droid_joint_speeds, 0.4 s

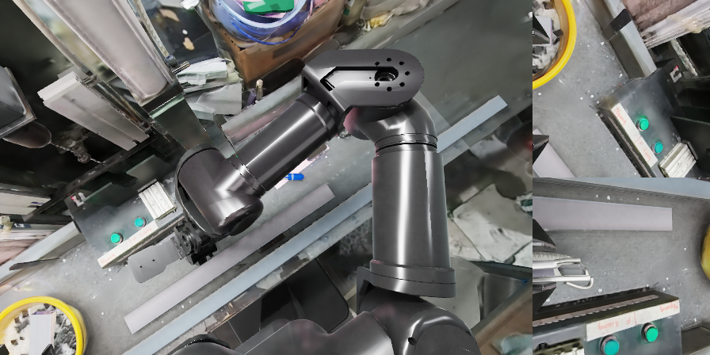R joints 92 -143 -83 -134 -97 54 -18, 270 32 130, 8 49 -87, 100 -8 4, 30. L joints 73 58 92 -149 85 74 -17, 265 355 212, 45 -29 -85, -55 -83 0, 83. Camera 199 -150 759, 16 -11 -98, -55 -83 0

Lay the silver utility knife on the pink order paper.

[-0.68, 0.43, 0.29, -0.25, -0.04, 0.08, 0.63, 0.91, 0.00, 0.00, 0.00, 0.00, 0.00, 0.00, 0.00, 0.23]
